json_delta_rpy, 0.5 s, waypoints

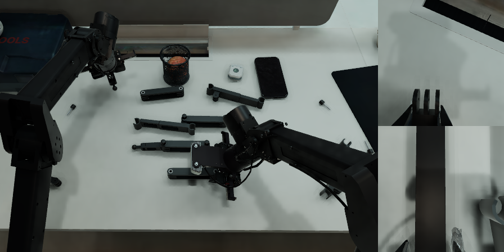R 299 -44 13, -4 50 -87, 100 6 -1, 31. L 598 271 62, 45 21 -87, 43 -90 1, 21. Camera 11 -12 724, 52 4 -85, 6 -100 -1

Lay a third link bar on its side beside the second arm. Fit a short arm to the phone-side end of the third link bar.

{"right": {"position": {"x": 7.2, "y": -4.9, "z": 44.1}, "rotation": {"roll": 2.4, "pitch": 0.8, "yaw": -1.4}, "grip": 0.39}, "left": {"position": {"x": -46.0, "y": -128.1, "z": 53.2}, "rotation": {"roll": -10.1, "pitch": -17.6, "yaw": 7.6}, "grip": 0.00}}
